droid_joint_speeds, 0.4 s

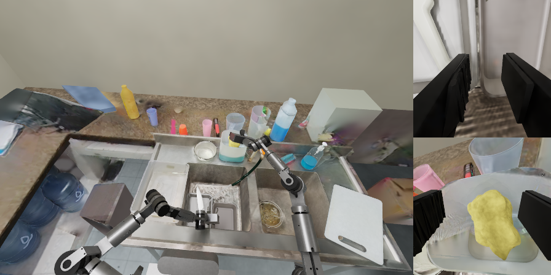R joints 28 69 -33 -29 113 32 43, 804 -197 246, 80 19 -56, 3 -96 -28, 72. L joints -26 109 57 -65 -132 21 -87, 369 -64 -167, 16 -22 -96, -1 -98 22, 30. Camera -64 -42 1123, 69 4 -73, 8 -100 2

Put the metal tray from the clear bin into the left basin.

[-0.01, 0.00, 0.00, 0.01, 0.00, 0.00, 0.00, 0.00, -0.42, -0.28, -0.18, -0.50, 0.12, 0.05, -0.12, 0.60]
